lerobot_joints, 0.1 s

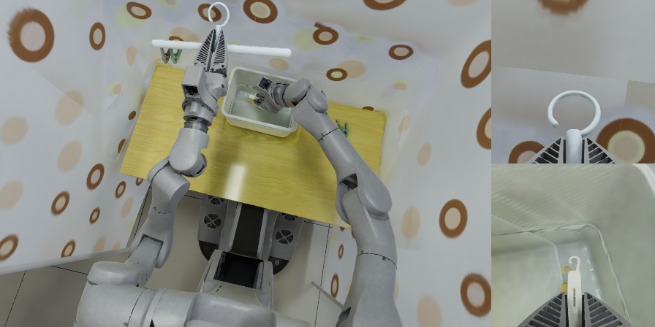R joints -24 -14 -68 -61 13 -40 43, 672 67 88, 30 45 -84, 94 -27 19, 13. L joints 83 9 9 -147 -25 52 31, 635 180 467, 100 3 1, 3 -99 12, 14. Camera 177 7 1087, 22 5 -97, 21 -98 0
{"right_j1.pos": -23.8, "right_j2.pos": -14.2, "right_j3.pos": -68.0, "right_j4.pos": -60.7, "right_j5.pos": 12.9, "right_j6.pos": -40.5, "right_j7.pos": 42.9, "right_grip.pos": 11, "left_j1.pos": 83.2, "left_j2.pos": 8.7, "left_j3.pos": 8.9, "left_j4.pos": -146.6, "left_j5.pos": -24.9, "left_j6.pos": 51.8, "left_j7.pos": 30.9, "left_grip.pos": 12}

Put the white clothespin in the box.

{"right_j1.pos": -19.1, "right_j2.pos": -9.9, "right_j3.pos": -76.8, "right_j4.pos": -50.4, "right_j5.pos": 5.4, "right_j6.pos": -33.3, "right_j7.pos": 49.6, "right_grip.pos": 8, "left_j1.pos": 83.2, "left_j2.pos": 8.7, "left_j3.pos": 8.9, "left_j4.pos": -146.6, "left_j5.pos": -24.9, "left_j6.pos": 51.8, "left_j7.pos": 30.9, "left_grip.pos": 0}
